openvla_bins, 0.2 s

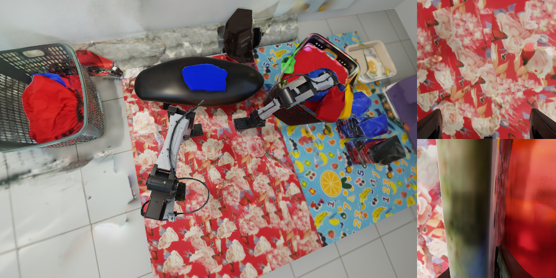R 529 -241 973, -19 15 97, 62 -75 24, 21. L -147 240 664, 2 48 88, -100 5 0, 69. Camera 1160, 13 -17 -98

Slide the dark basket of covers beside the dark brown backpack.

131 125 129 128 127 128 0 128 128 128 128 128 128 179
